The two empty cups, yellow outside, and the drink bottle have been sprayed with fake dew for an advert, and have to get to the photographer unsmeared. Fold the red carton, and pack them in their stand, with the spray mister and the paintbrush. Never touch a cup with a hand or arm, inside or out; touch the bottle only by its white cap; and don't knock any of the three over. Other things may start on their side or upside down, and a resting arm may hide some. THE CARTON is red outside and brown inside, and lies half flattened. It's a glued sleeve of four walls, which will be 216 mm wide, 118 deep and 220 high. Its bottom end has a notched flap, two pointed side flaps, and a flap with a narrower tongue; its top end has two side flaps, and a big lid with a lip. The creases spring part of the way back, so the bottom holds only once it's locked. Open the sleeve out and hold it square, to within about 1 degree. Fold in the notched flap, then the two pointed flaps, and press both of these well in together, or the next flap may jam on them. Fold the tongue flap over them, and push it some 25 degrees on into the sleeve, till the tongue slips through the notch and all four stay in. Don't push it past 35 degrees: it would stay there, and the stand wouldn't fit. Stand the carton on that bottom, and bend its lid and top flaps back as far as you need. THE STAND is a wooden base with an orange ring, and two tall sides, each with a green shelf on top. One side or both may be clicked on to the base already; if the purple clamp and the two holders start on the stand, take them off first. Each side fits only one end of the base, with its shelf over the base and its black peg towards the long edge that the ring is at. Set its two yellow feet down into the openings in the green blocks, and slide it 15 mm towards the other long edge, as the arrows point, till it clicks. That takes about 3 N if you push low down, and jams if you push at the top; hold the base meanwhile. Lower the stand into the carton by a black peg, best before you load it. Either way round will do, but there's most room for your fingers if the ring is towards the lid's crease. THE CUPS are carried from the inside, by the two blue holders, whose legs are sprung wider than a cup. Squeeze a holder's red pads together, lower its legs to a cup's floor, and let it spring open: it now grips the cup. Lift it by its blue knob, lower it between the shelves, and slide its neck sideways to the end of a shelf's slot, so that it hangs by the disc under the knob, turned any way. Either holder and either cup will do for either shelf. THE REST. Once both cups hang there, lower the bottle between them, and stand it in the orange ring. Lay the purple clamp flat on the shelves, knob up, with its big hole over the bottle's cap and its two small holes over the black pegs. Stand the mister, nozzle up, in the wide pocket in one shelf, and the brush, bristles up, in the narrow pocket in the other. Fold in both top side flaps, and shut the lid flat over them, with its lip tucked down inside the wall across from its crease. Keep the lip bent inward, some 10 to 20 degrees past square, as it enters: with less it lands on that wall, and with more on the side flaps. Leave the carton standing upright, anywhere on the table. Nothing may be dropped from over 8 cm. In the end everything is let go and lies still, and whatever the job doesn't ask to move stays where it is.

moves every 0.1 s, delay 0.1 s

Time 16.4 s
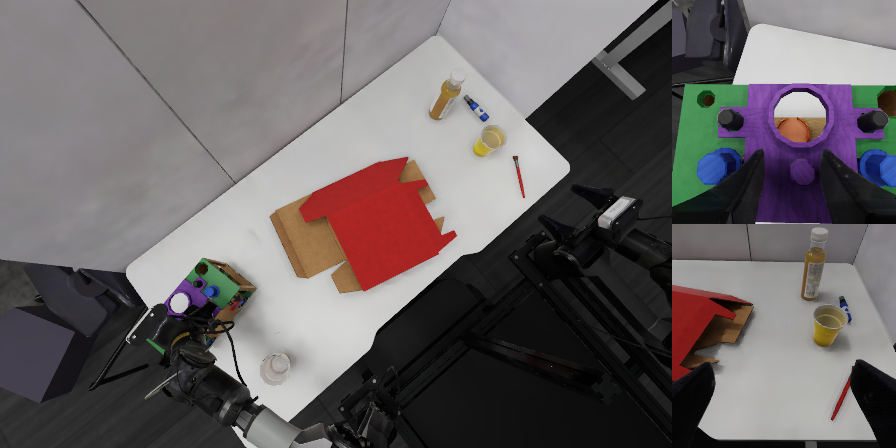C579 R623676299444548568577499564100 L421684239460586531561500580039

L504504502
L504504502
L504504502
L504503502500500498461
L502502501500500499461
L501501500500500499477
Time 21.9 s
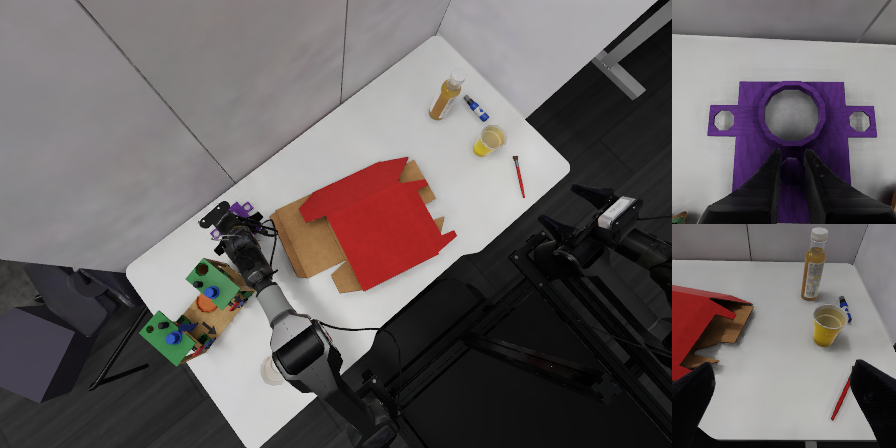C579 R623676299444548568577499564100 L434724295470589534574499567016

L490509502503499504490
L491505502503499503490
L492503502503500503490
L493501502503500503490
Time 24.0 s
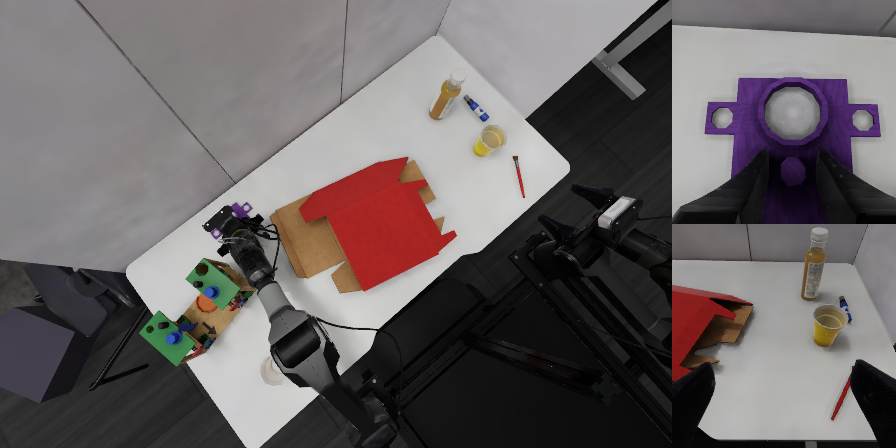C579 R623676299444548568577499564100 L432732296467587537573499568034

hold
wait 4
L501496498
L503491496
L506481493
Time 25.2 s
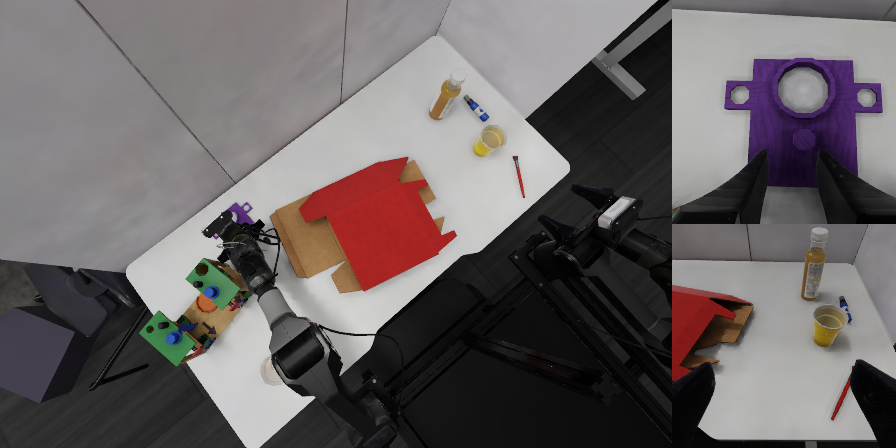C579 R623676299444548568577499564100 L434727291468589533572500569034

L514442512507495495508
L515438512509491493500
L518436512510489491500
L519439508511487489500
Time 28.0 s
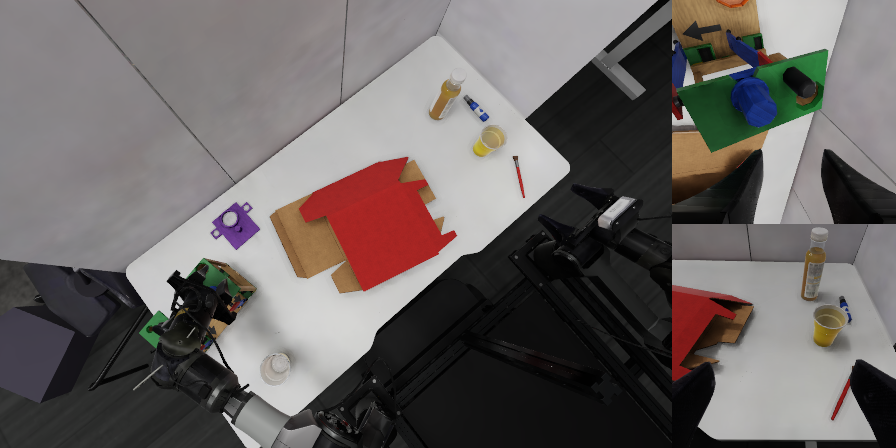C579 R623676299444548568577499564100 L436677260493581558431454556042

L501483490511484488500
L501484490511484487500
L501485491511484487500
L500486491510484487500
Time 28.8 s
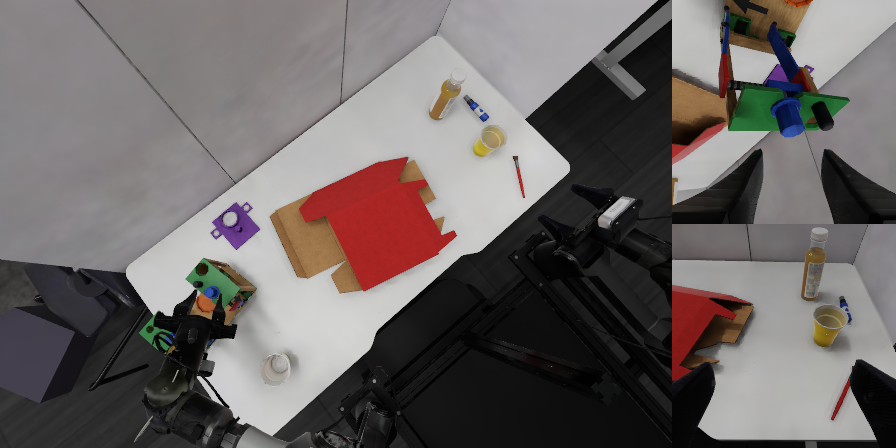C579 R623676299444548568577499564100 L434676249494574567404477517042

L499489493509486489500
L500489496508489492500
L500488497507491494500
L500488498507492495500
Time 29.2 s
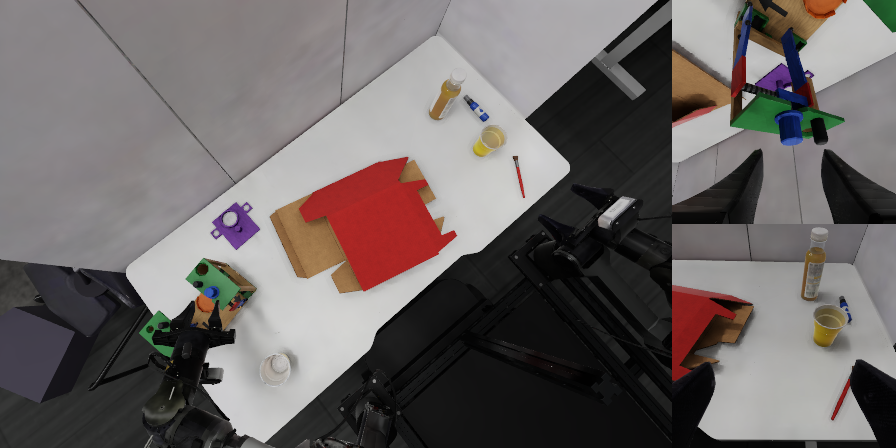C579 R623676299444548568577499564100 L434676245493571570400490500042

L499489498507492495500
L500489499506494496500
L500489500505495497500
L501488500505495498500
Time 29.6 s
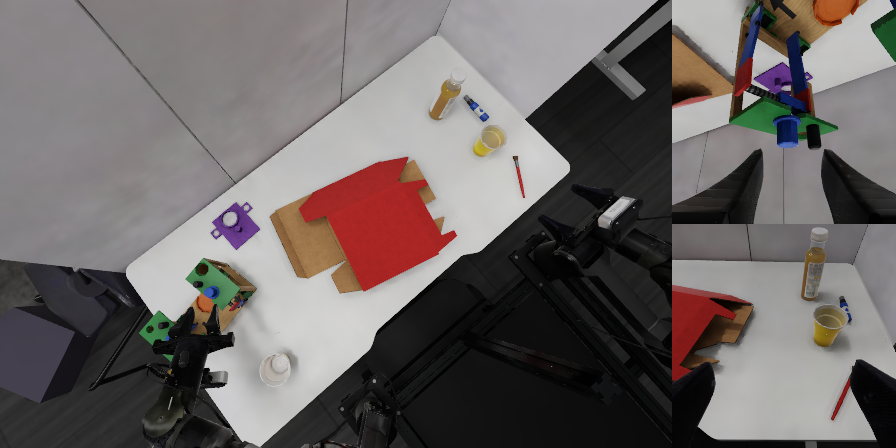C579 R623676299444548568577499564100 L433677243492568572400498491042

L501488502505496499500
L501488504504498501500
L501488505503499502500
L501488505503500503500
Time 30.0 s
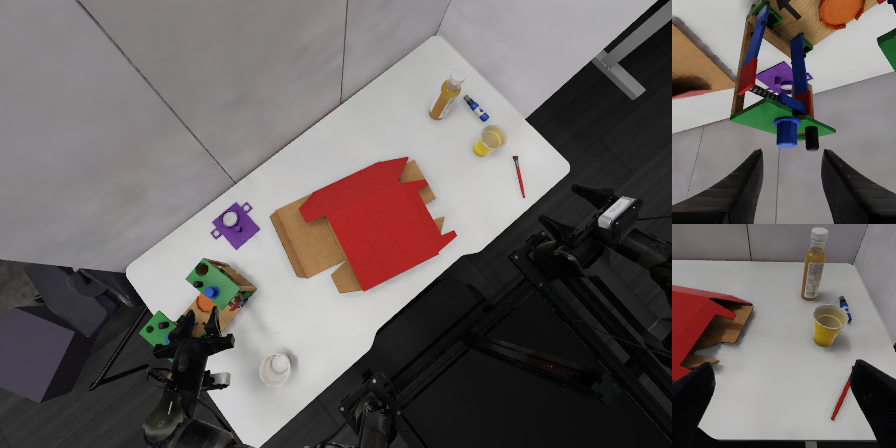C579 R623676299444548568577499564100 L433677242492567573401502487042

L500488505503500503500
L500488505503500503500
L500490504502500503500
L500493503
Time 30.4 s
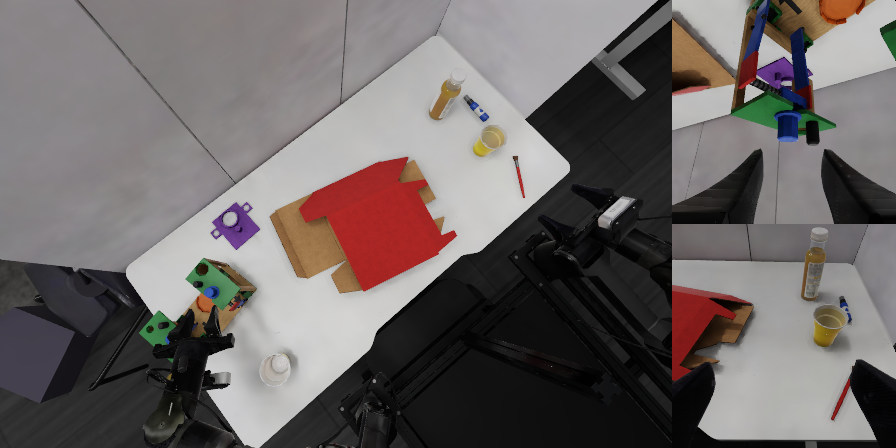C579 R623676299444548568577499564100 L433675243491566574401502487042

L499496502
L498498501
hold
hold
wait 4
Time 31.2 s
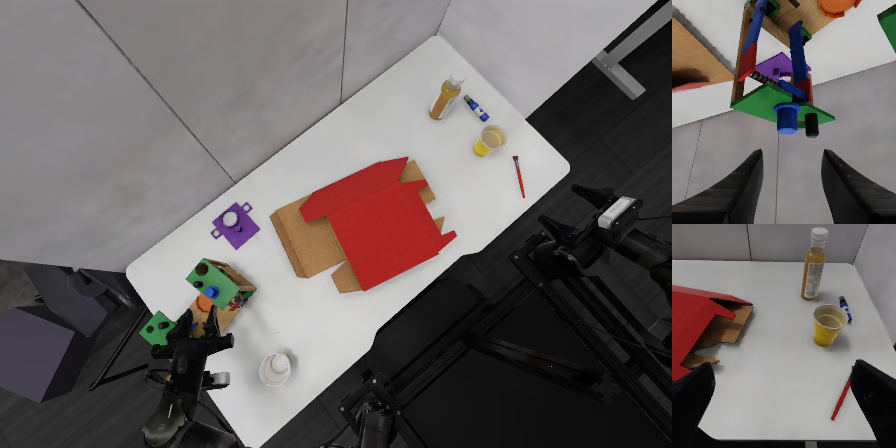C579 R623676299444548568577499564100 L433673243490565575401500487042

hold
L500503503
L500506506
L500512512
L500518516500500499500
L500518513
L500519511
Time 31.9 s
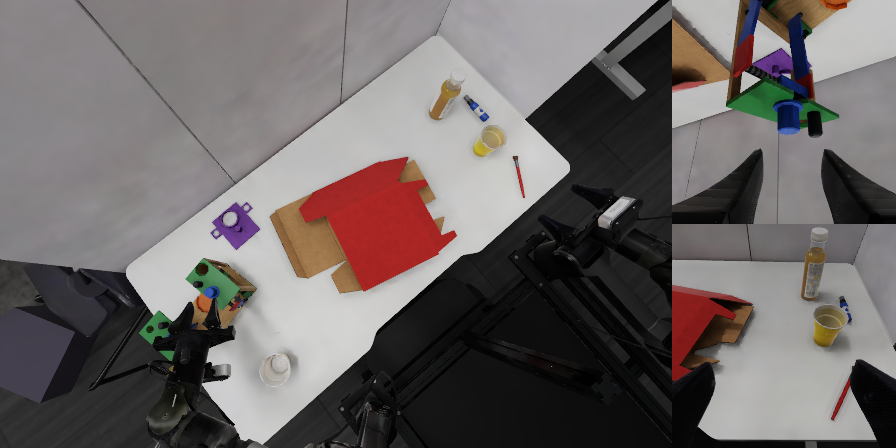C579 R623676299444548568577499564100 L433675247490565575401499487042

L500517510
L500517510500500498500
L500515508
L500513507
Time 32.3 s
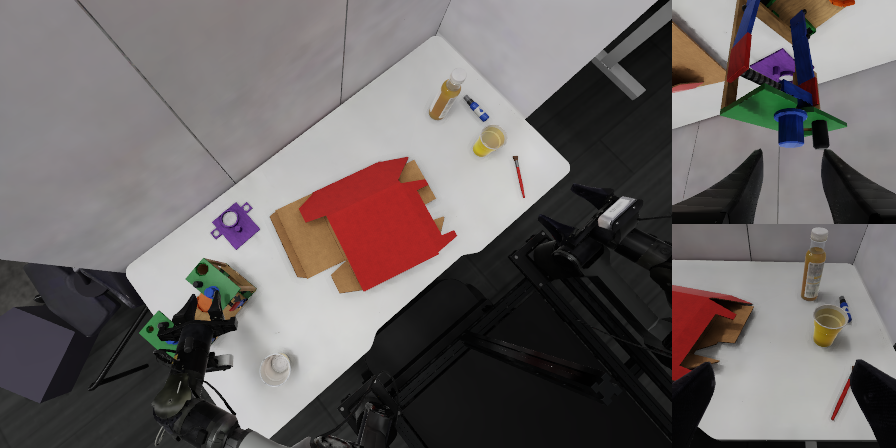C579 R623676299444548568577499564100 L433679250490565576401500487042

L500512506
L500513506
L500512505
L500512505
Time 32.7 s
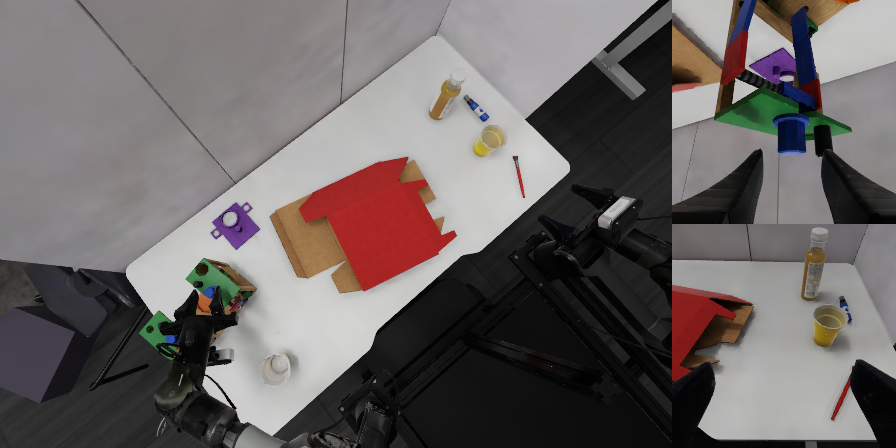C579 R623676299444548568577499564100 L433680252490565576401500487042

L501511504
L501510503
L501509501
L501508500
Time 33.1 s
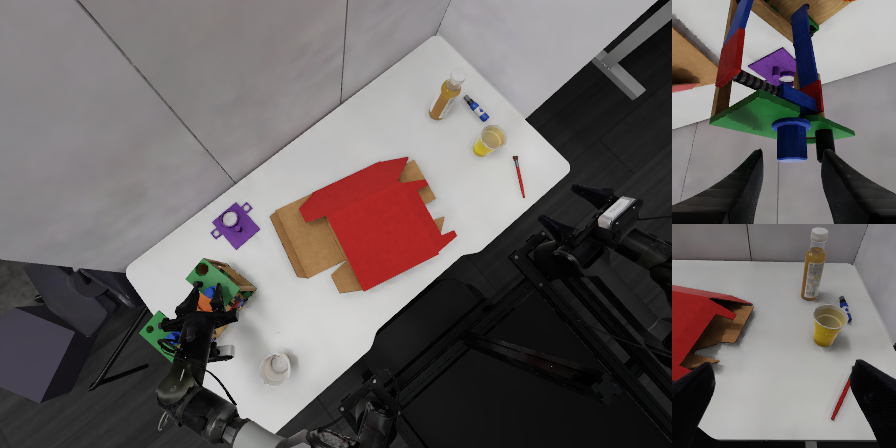C579 R623676299444548568577499564100 L432682254490565576401500487042

L501507500
L502507500
L502507500
L501506500500500499460
L501504500500500499460
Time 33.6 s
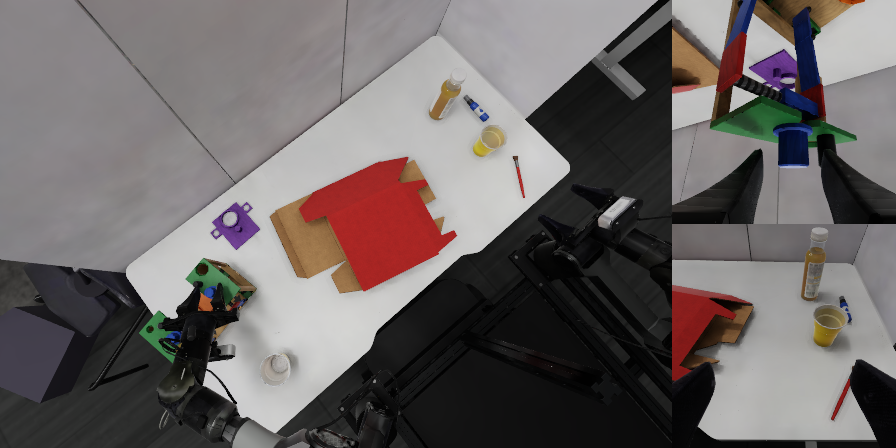C579 R623676299444548568577499564100 L433683254491565575401501487034

L500502500500500500474
L500501499500500500481
L500501499500500500481
L500501499500500500481
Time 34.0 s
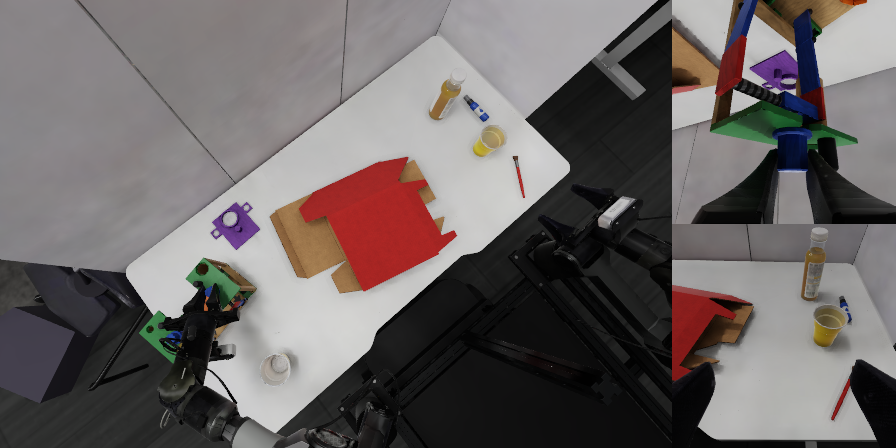C579 R623676299444548568577499564100 L433683254491565576401501487020

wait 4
R496498500501498500500 L499500499
R491495500501495501500 L499499497
R480489500503489502500 L496499494
R471484500504485503500 L493498491
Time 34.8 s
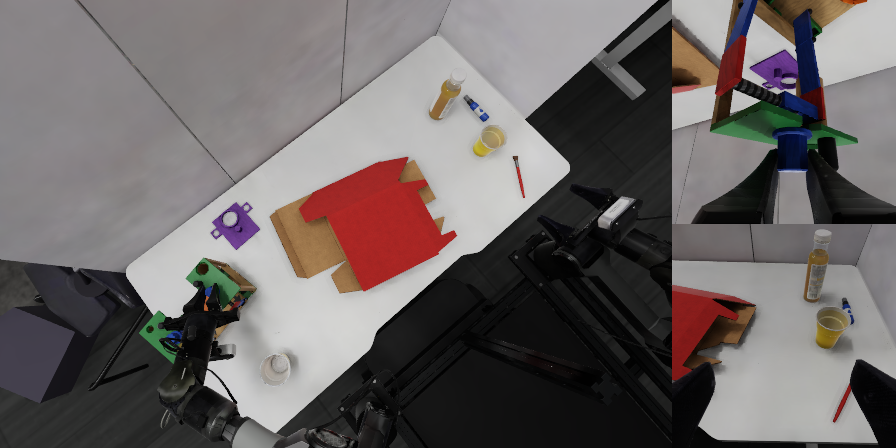C579 R622676299442547566575499566100 L433683254491565576401501487020

R464479499505482504500 L490498488
R461476498506480505500 L489498486
R471480498504486504500 L492498489
R471479498505486505500 L492498489
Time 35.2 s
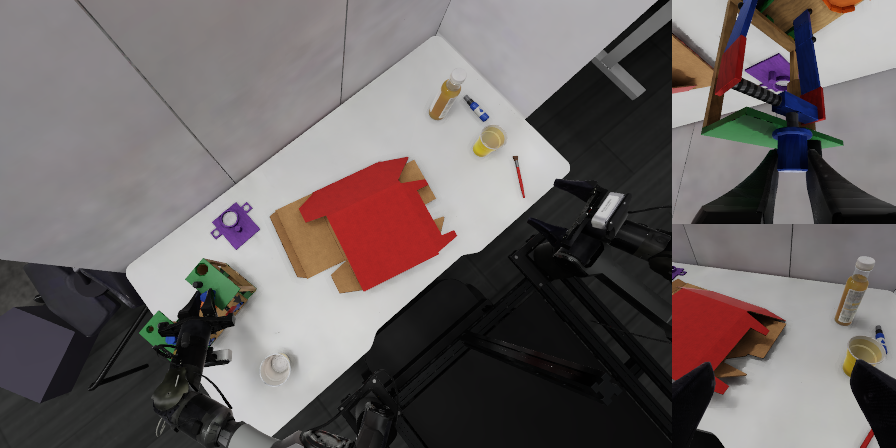C579 R612671299430543556562499578100 L430683252490564576401501486020

R467477497505485506500 L491498489
R471480497504487505500 L492498490
R469478496505488506500 L491498489
R466478496505487507500 L491497489
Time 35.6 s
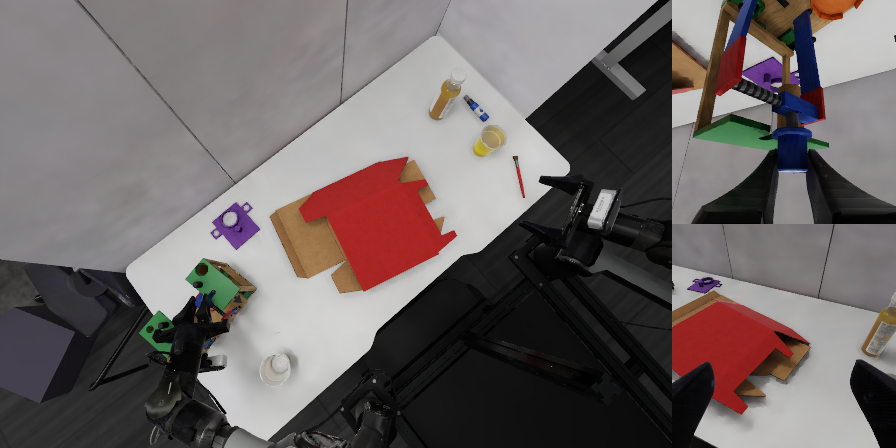C579 R602665297418537544547498588100 L428684248490564576401502486020

R467479496505488506500 L492495491
R465478495505488507500 L493489493500502502490
R462478494505488508500 L493485494500502503490
R461479494505489508500 L493483495500502503490
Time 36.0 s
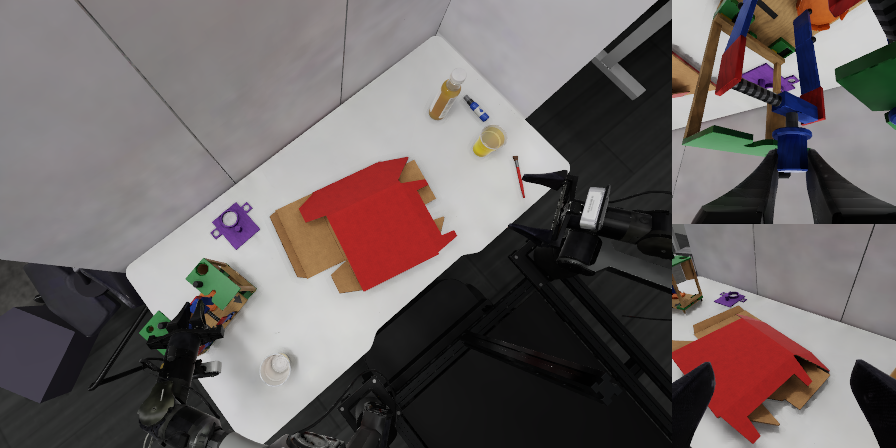C579 R592661296412531535535497593100 L425684246490565575401501486020

R460480494505490508500 L495474497501502505490
R458482493505492508500 L496465499501502507490
R459484493506492508500 L497460501501502507490
R459488493506495507500 L501452502501502509490
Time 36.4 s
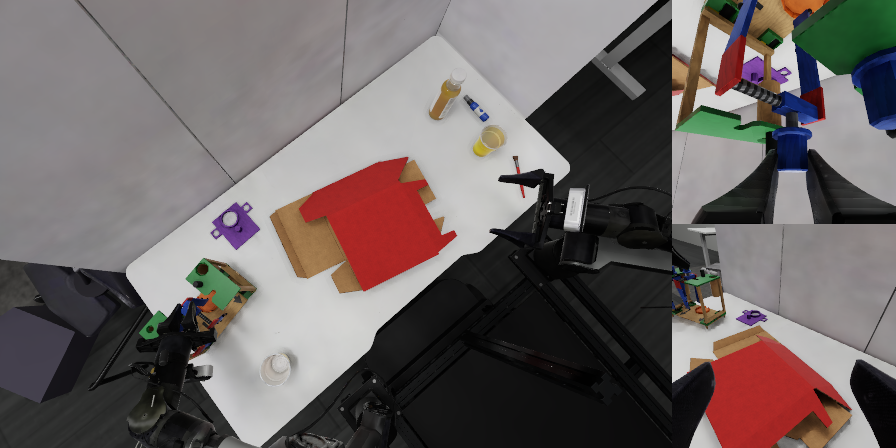C579 R579656293406524524523495597100 L422680245488564576401497487020

R459493493507496505500 L505447503501502511490
R459496492508497504500 L507445504502502512490
R472496495506499503500 L506459502501502508490
R473500494507501502500 L511460504501503509490
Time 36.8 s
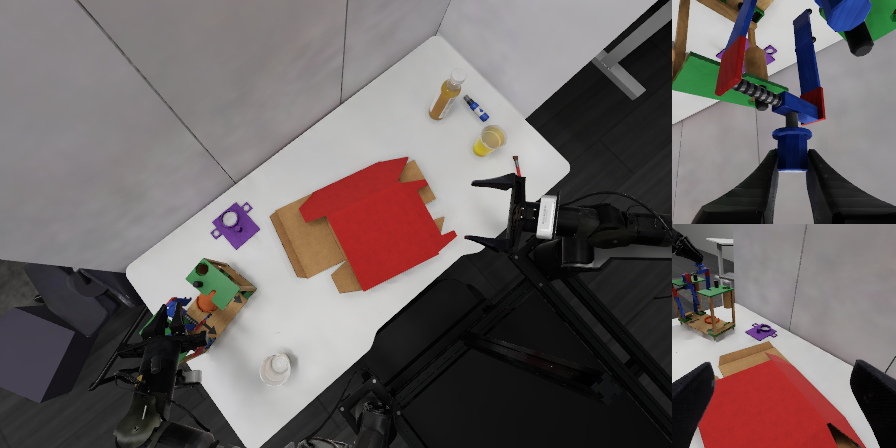C579 R565655290403517517516489598100 L421665245481561577402485488019

R470506492509502501500 L515458506501504510490
R467510491510503500500 L517453507501504512490
R468515490512504498500 L522452509502506514490
R470518488514505497500 L527454510501507514490
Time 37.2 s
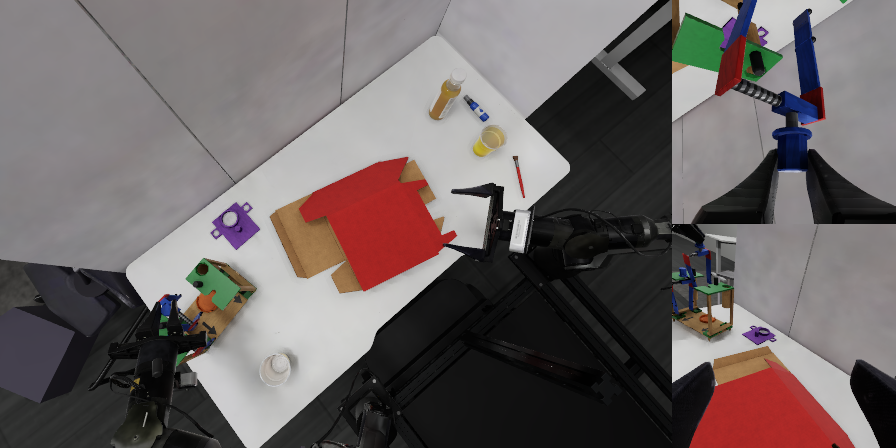C579 R555659286403517519516480597100 L424654247478558578403476490019

R478514491512504498500 L524464508501506511490
R486509495510504499500 L529470512501508511490
R490506496507503499500 L534474515501510510490
R492504497506502499500 L532479514500510509490
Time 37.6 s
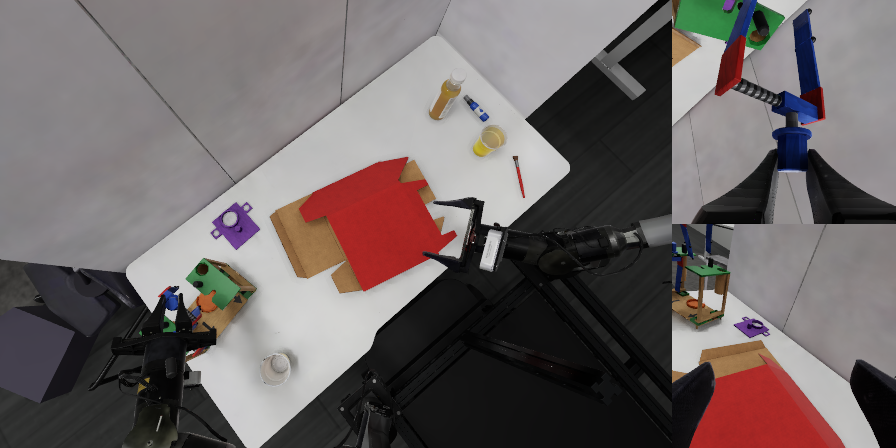C579 R548665283405518525518468593100 L432645250478555580406466497019

R495502499504501500500 L534484515501510507490
R497499500 L538488517501511505490
R498498500 L542489519501512504490
R498499500 L544490520502513503490
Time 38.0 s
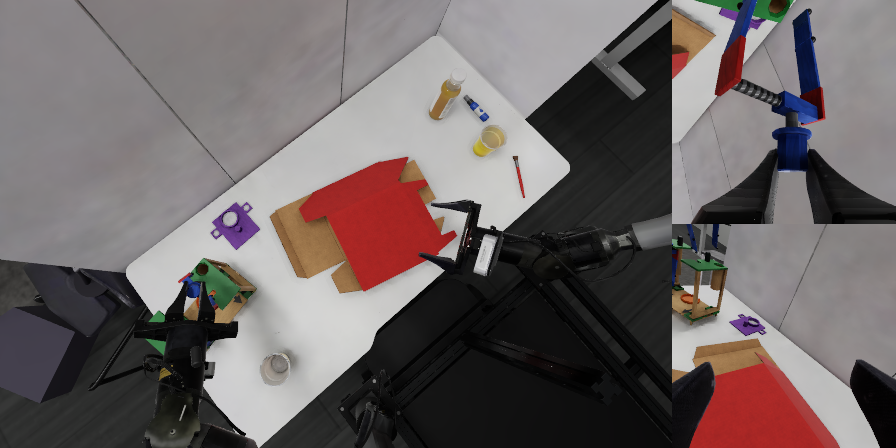C579 R547666282405518527519464591100 L442643256484554582408461507019

R498499500 L545492519502513502490
R498499500 L546494519502513501490
R499498500 L533493513501509501490
R499498500 L533493512501509501490
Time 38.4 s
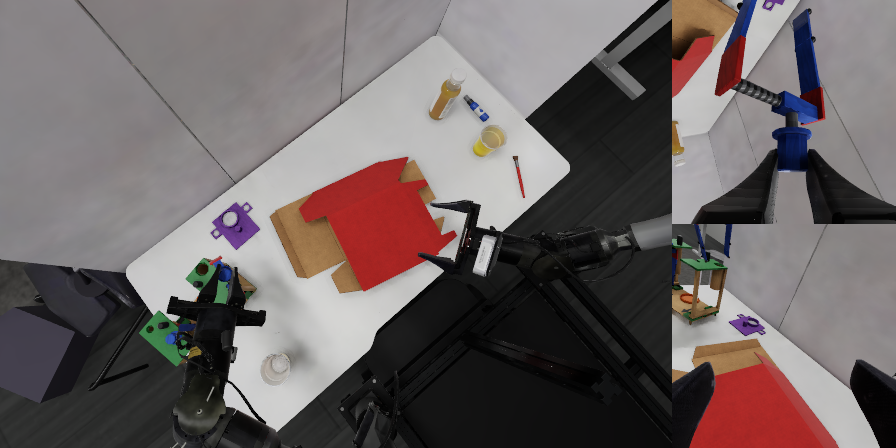C579 R547666282405518527519464591100 L455643262495554584410461519019

L538495513501510500490
L545497515501512499490
L533496510501509500490
L533496509502509500490
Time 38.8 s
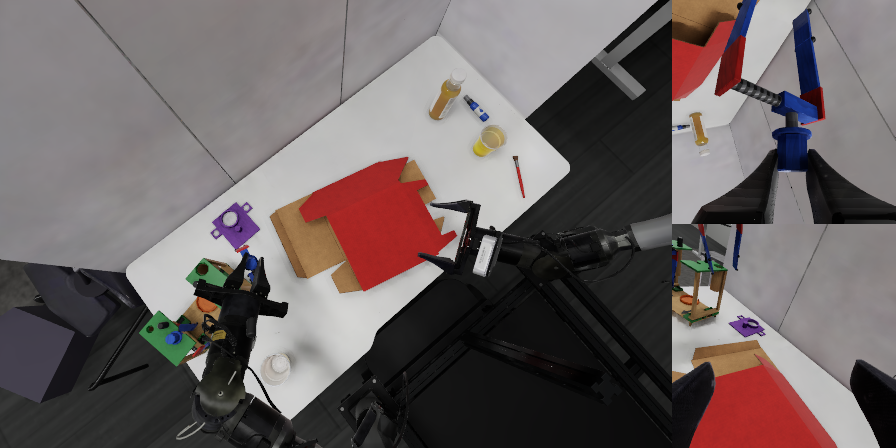C579 R546666282405517527519463591100 L466645267504554584411463528019

L537496510502510499490
L544497513502512499490
L532495509502509500490
L533496509502509500490
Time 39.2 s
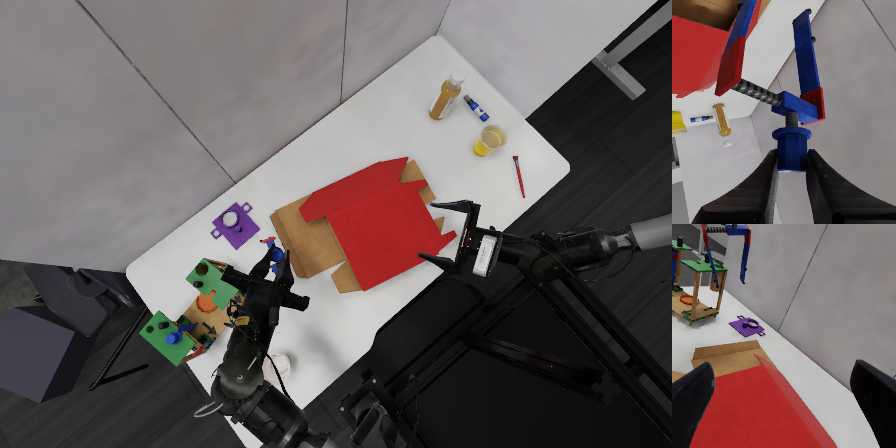C579 R546666282405517527519463591100 L477647270515555583414466538019

L536497510502510500490
L543498512502512500490
L530495509502508500490
L530495509503507501490
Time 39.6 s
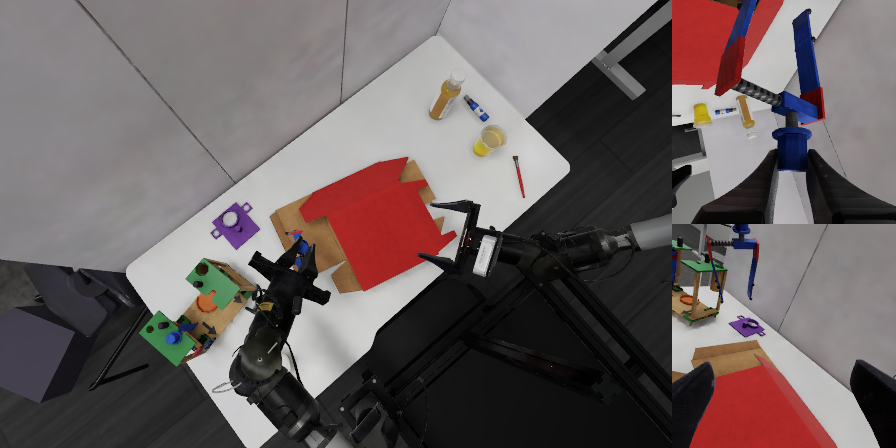C579 R546666282405517527519463591100 L487649273524555580418468547019

L534497510503508501490
L541499512503510500490
L529496508503508500490
L529495508504508501490
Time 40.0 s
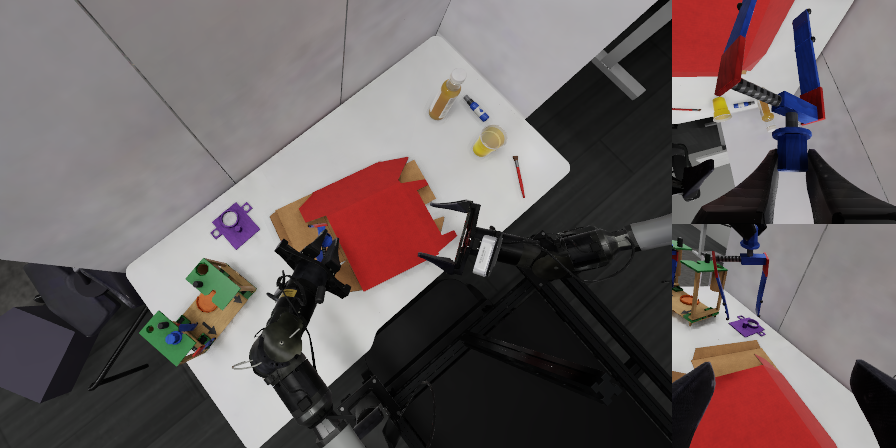C579 R546666282405517527519463591100 L500651277533555577423469556019

L534497510504509501490
L541500512504510501490
L529498509504507501490
L528499509503507500490
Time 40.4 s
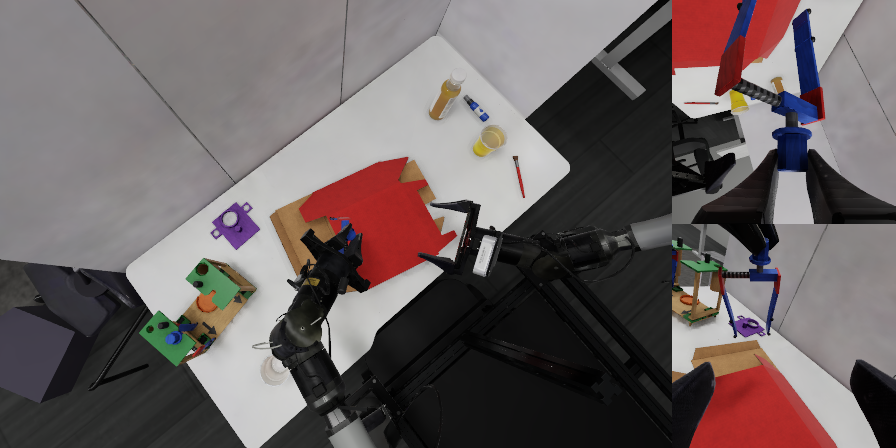C579 R546666282405517527519463591100 L511653279541553574429467563019

L533500510503508500490
L539503512503509500490
L528501509503507500490
L525500508503506500490
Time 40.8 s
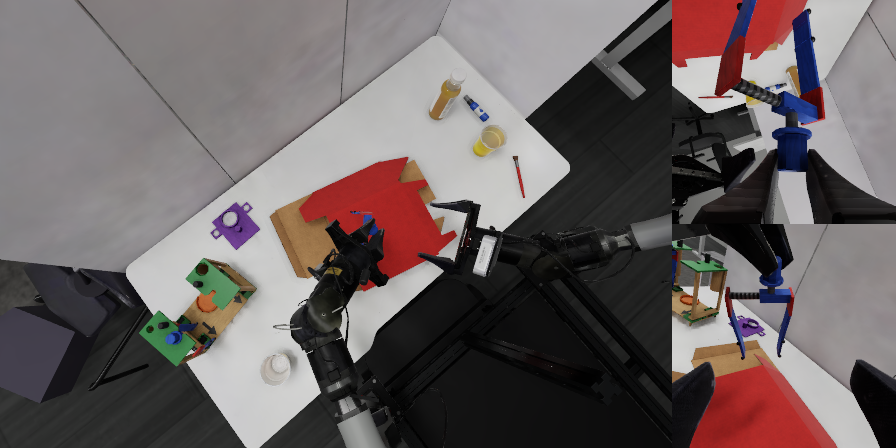C579 R546666282405517527519463591100 L520655282547553571435467568019

L524499507503505500490
L525500506503505500490
L522499506502505500490
L517498505502504500490
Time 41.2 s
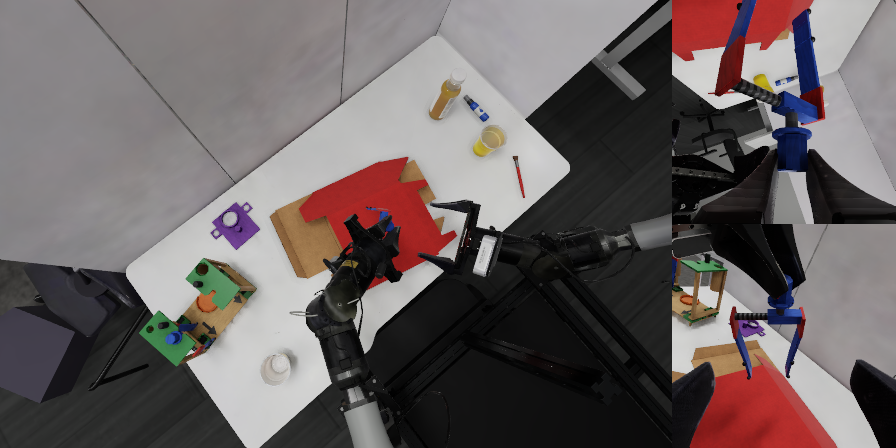C579 R546666282405517527519463591100 L529657284552552568439466572019

L513497504502503499490
L511495504503502500490
L510495503503502500490
L510496503502502500490
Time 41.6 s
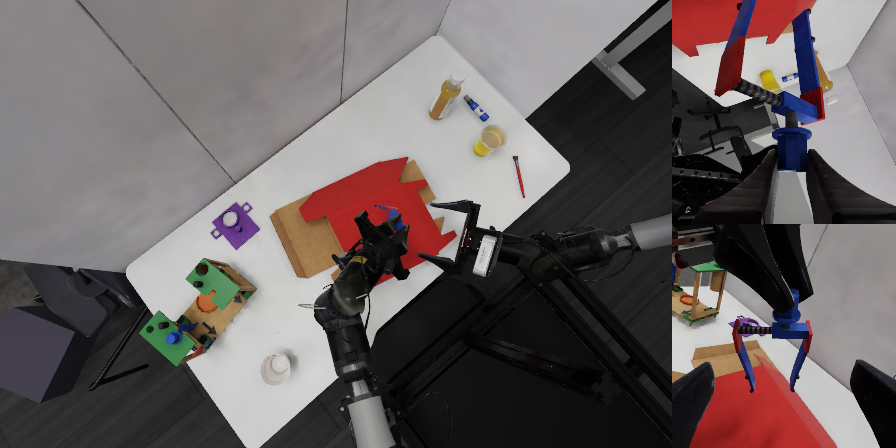C579 R546666282405517527519463591100 L534658285554551566442466574019

L510497503
L510497503502502499490
L508496502
L505495502
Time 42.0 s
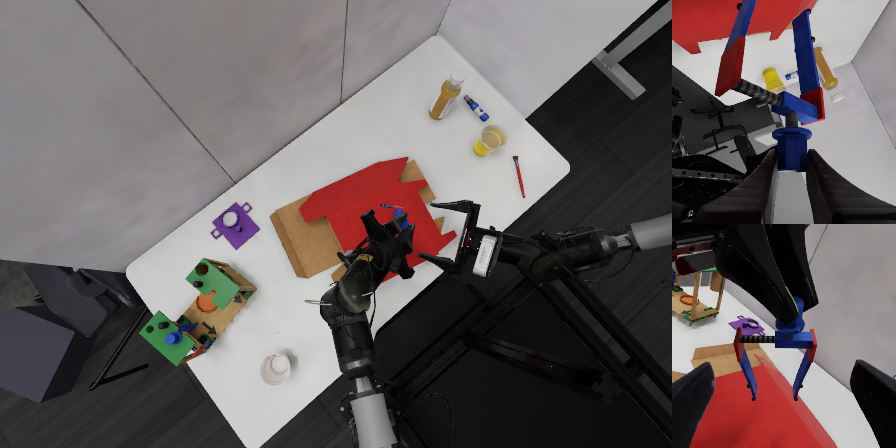C579 R546666282405517527519463591100 L536659285556551565444465575019

L503494502
L502494502
L501494502
L501494501
L501494501
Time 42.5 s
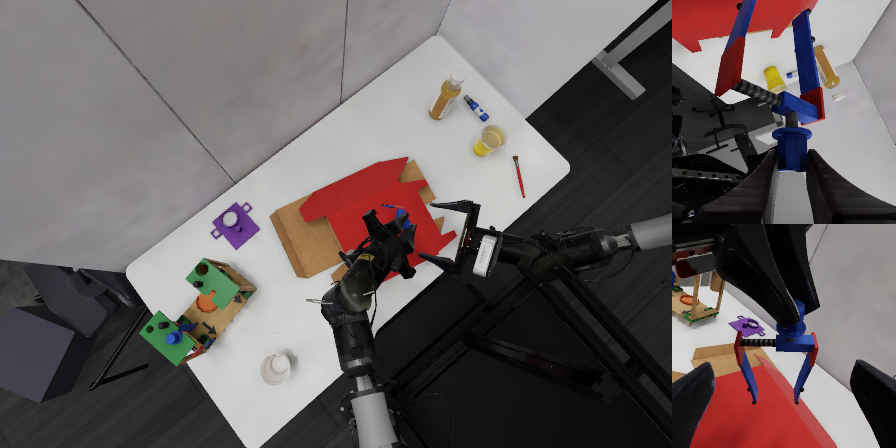C579 R546666282405517527519463591100 L537659285556551565444466575019

L501495501
L501495501
L500496501
L500498500
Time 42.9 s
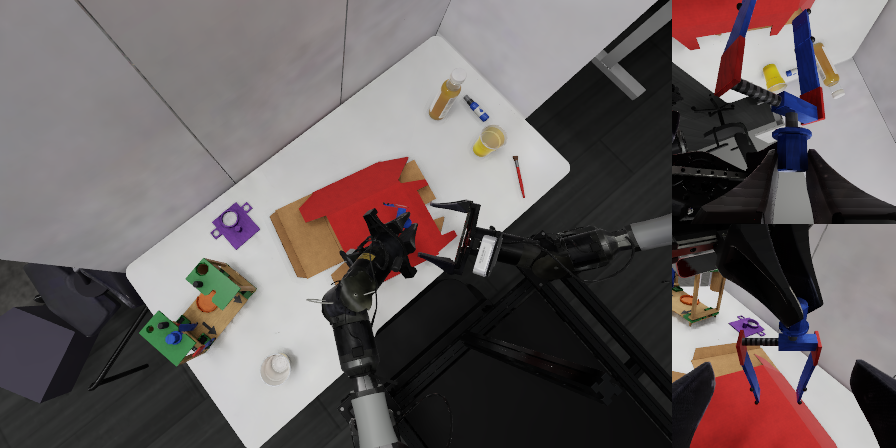C579 R546666282405517527519463591100 L537658285557550566444465575019

hold
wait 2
R496501501
R492502502
R484505504498500500500
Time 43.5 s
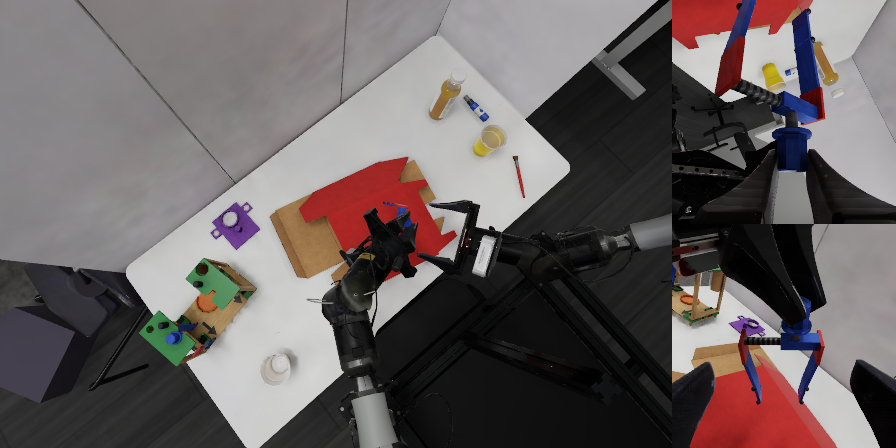C579 R546666282405517527519463591100 L537658286557550566444465575019

R478507507
R483506505
R485506504498499500500
R485506504
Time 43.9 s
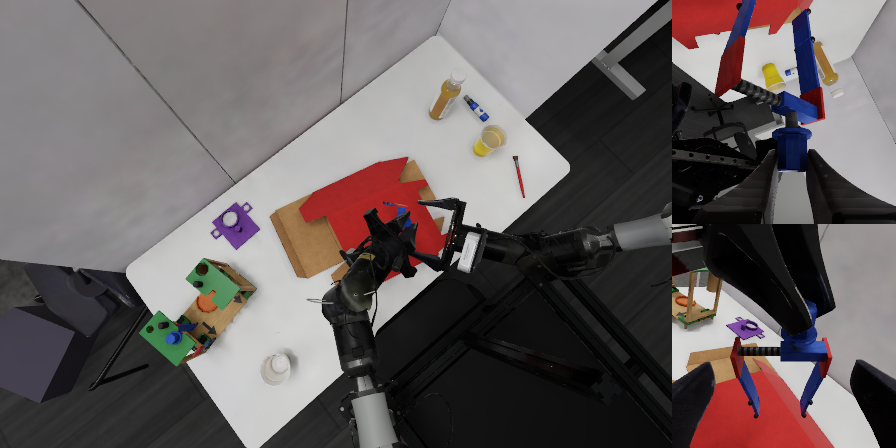C579 R540667284405517527519464591100 L537658286557550566444465575019

R485506504498499499500
R489505503
R491504502
R492503502
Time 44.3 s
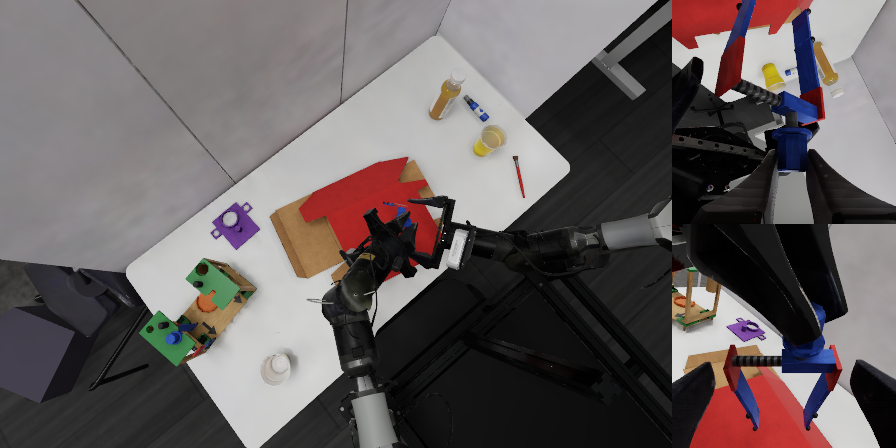C579 R535669285405518526518464592100 L537658286557550566444465575019

R492503502
R492503503
R493503503
R493503502
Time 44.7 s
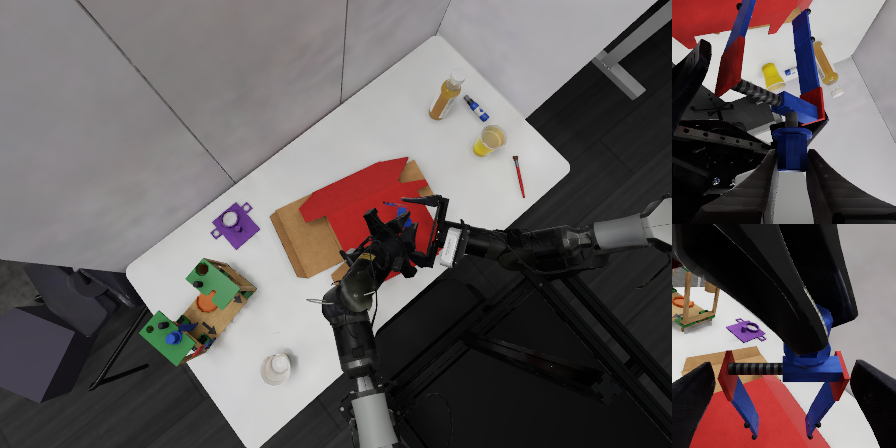C579 R533670286405518526518464592100 L537658286557550566444465575020

R496502501
R498502501
hold
hold
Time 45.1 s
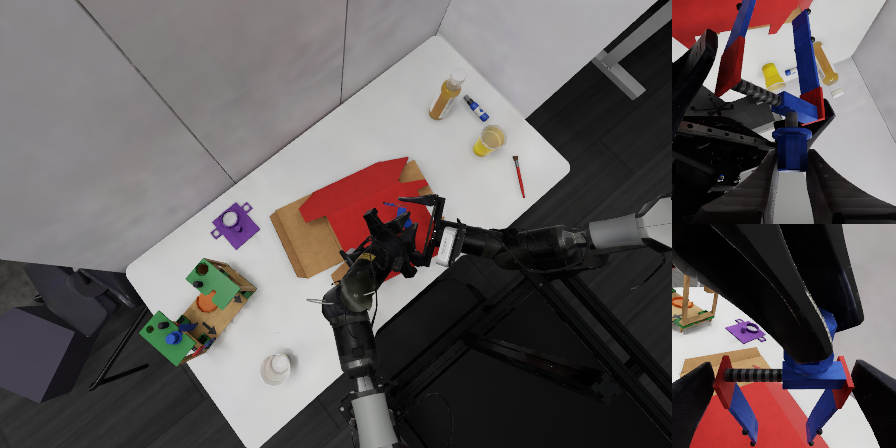C579 R531670286405518526518464592100 L537658285557550566444465575020

hold
hold
R500501500499500500476
R500500500499500500476
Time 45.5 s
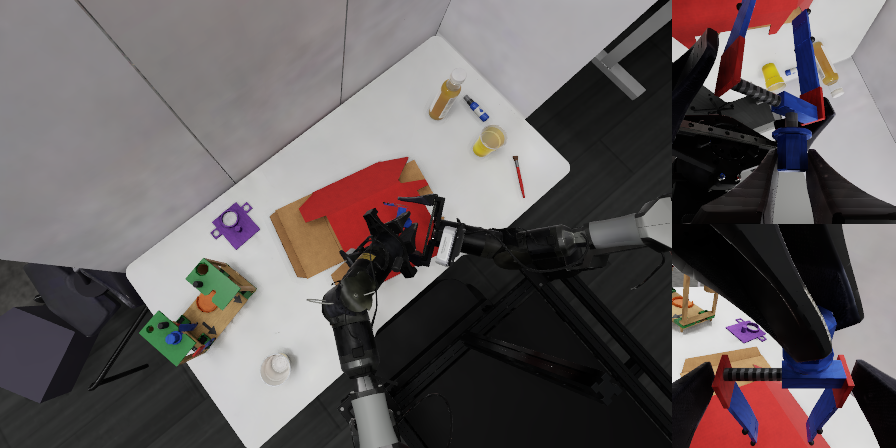C579 R531670287405518526518465592094 L537658285557550566444465575020

R500500500499500500489
hold
hold
hold
